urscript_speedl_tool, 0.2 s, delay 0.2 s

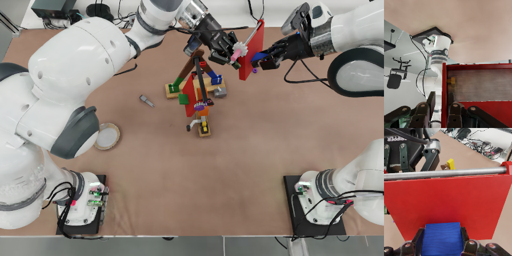R 223 530 450, -59 75 30, 55 10 83, 51. L 148 510 421, 73 42 -54, 55 11 83, 20. Camera 934, -1 94 35, 100 1 0

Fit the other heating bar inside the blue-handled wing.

speedl(in_tool([0.000, 0.000, 0.000, 0.00, 0.00, 0.00]), a=5) # right
rq_move(223) # right
speedl(in_tool([0.001, -0.002, -0.066, 0.00, 0.00, 0.00]), a=5) # left
rq_move(196) # left
